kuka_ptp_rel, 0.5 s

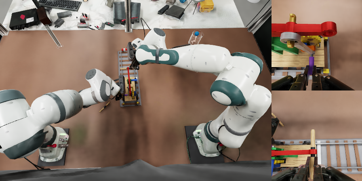R joints 58 18 -13 -113 37 142 -75, 435 -10 205, -2 42 -91, 100 5 0, 9. L joints 50 -23 -113 -140 -81 152 91, 267 56 109, 3 -42 -91, -100 -6 0, 10. Camera -154 -9 1117, 41 -2 -91, -3 -100 2

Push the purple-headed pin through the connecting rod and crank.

R: GRIP(0.0)
L: PTP_REL {A1 0.51, A2 -0.90, A3 -0.63, A4 0.98, A5 -0.02, A6 -0.52, A7 -0.69}
L: GRIP(0.3)
